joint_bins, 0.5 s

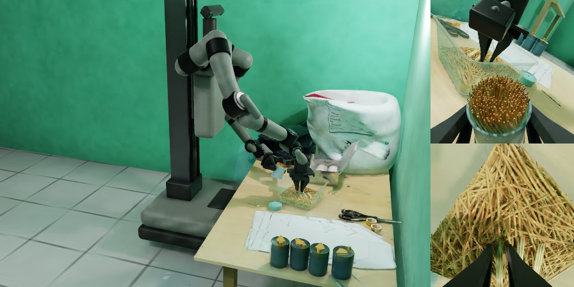R joints -33 25 -68 -76 -36 21 -58, 461 -89 39, 0 0 -100, 91 42 0, 15. L joints 30 34 -20 -93 28 -24 -44, 350 34 68, 56 -83 -5, -75 -53 40, 48. Torso joints 307. Base. Camera 688 -1746 848, -32 88 -34, 94 34 0

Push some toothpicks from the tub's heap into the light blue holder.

127 128 128 128 128 128 128 15 128 128 128 128 128 128 128 117 128 128 128 128
